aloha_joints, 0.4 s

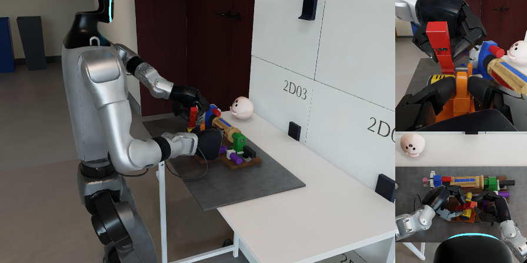R joints -8 -26 37 -2 27 8 -24, 288 -4 83, 16 99 -4, 99 -16 2, 11, tips -14 77 124, -14 97 123, -50 44 59. L joints -48 59 -76 -20 -40 20 32, 272 36 106, -15 -79 -59, 97 -25 9, 17, tips 8 71 122, 10 95 128, 46 41 54. Camera -90 -920 514, 34 85 -40, 93 -37 1
[-0.829, 1.029, -1.320, -0.347, -0.700, 0.352, 0.566, 0.18, 0.008, 0.071, 0.122, 0.010, 0.095, 0.128, 0.046, 0.041, 0.054, -0.138, -0.462, 0.649, -0.030, 0.469, 0.138, -0.414, 0.11, -0.014, 0.077, 0.124, -0.014, 0.097, 0.123, -0.050, 0.044, 0.059]

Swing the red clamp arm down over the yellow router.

[-0.836, 1.021, -1.320, -0.338, -0.694, 0.349, 0.561, 0.00, 0.008, 0.071, 0.122, 0.010, 0.096, 0.128, 0.046, 0.041, 0.054, -0.138, -0.462, 0.649, -0.030, 0.469, 0.138, -0.414, 0.00, -0.014, 0.077, 0.124, -0.014, 0.097, 0.123, -0.050, 0.044, 0.058]
